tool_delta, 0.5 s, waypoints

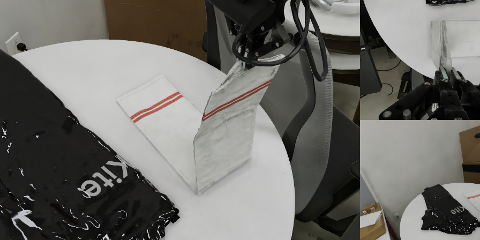R 99 434 516, -4 100 5, -59 -7 81, 9. Camera 788, 0 74 67, 100 0 0

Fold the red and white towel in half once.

R497580516509500502491
